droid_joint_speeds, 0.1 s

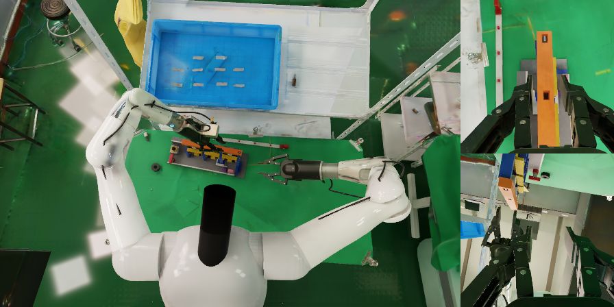R joints -44 29 12 58 20 -87 120, 316 -177 271, 15 88 -46, -98 8 -18, 36. L joints -126 69 100 -39 41 84 -2, 421 -15 240, -12 -64 -76, -98 20 -1, 31. Camera 40 -42 1347, 30 -1 -95, -1 -100 1

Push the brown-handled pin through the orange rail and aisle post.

[0.72, 0.41, -0.09, -0.40, -0.37, -0.13, 0.07, 0.61, 0.00, 0.00, 0.00, 0.00, 0.00, 0.00, 0.00, 0.67]
